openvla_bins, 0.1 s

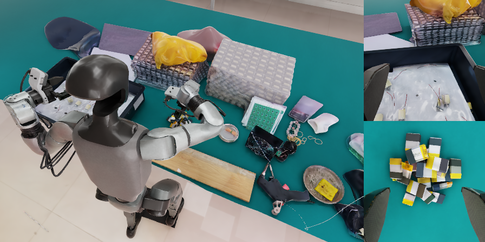R -4 -43 909, -23 43 87, 51 -71 48, 68. L -416 -135 762, 59 -49 64, 80 50 -34, 82. Camera 823, 0 -55 -84

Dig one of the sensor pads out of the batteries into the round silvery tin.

118 124 137 128 129 129 82 128 128 128 128 128 128 255
